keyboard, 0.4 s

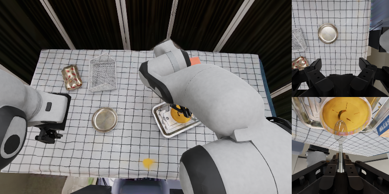R 197 716 203, 39 63 -67, 86 1 51, 8. L -274 539 121, 0 100 3, -4 3 -100, 85. Camera 857, 1 93 37, 100 -1 0

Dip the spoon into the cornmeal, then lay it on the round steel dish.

R> a91 r4 s2 i9 q5 j6 x8 L> a42 s9
